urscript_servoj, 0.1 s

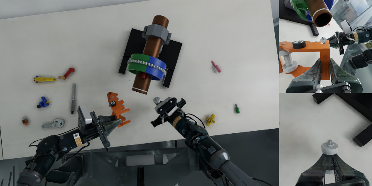R joints 37 94 -28 -39 -7 47, 256 -97 64, 45 40 -80, 53 -84 -12, 14. L joints -13 82 -19 79 -54 -82, 211 79 157, 29 -86 -42, -56 -51 65, 18. Camera 296 -17 696, 2 1 -100, -5 -100 -1
servoj([0.6505, 1.6352, -0.4804, -0.6788, -0.1216, 0.8142]) # right
rq_move(219) # right
servoj([-0.2308, 1.4332, -0.3337, 1.3760, -0.9409, -1.4264]) # left
rq_move(209) # left

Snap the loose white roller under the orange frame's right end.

servoj([0.5759, 1.6409, -0.4434, -0.8088, -0.3922, 0.9682]) # right
rq_move(255) # right
rq_move(255) # left
